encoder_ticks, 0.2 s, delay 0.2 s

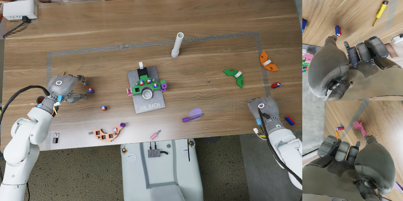R joints -108 -67 21 -128 -63 -16 36, 387 -435 61, 2 -54 -84, -100 3 -5, 23, tips -53 -145 234, -52 -173 233, -27 -142 136, -6 -143 132, 16 -145 128. L joints 56 57 10 -98 32 -8 -22, 559 293 79, 6 -20 -98, 100 5 5, 30, tips -49 149 226, -47 187 227, -21 153 128, -1 156 123, 20 157 118. Camera 347 29 888, 16 -2 -99, -11 -99 0
819,1290,2286,592,1329,1868,2461,23,-53,-145,234,-52,-173,233,-27,-142,136,-6,-143,132,16,-145,128,2683,2693,2164,936,2418,1957,1794,30,-49,149,226,-47,187,227,-21,153,128,-1,156,123,20,157,118

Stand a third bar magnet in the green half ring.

819,1290,2286,592,1329,1868,2461,25,-53,-145,234,-52,-173,233,-27,-142,136,-6,-143,132,16,-145,128,2628,2687,2266,788,2611,2122,1645,33,-48,150,226,-47,187,227,-21,153,128,-1,156,123,20,157,118
